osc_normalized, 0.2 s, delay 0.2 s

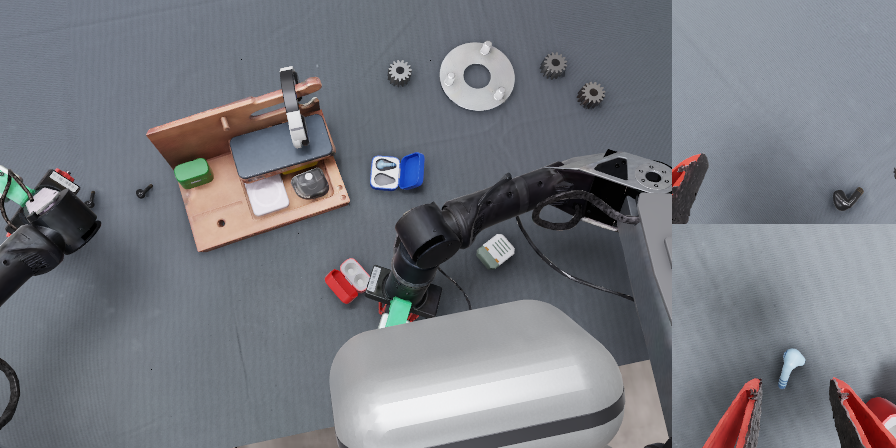R 241 -29 50, -30 18 -94, 50 86 0, 34. L 525 488 104, 45 48 -75, 73 -68 1, 98. Camera 165 84 1024, 24 -5 -97, -21 -98 0

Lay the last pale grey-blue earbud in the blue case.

[-0.005, 0.008, -0.049, 0.000, 0.000, 0.000, 0.30, 0.000, 0.000, 0.000, 0.000, 0.000, 0.000, -1.00]
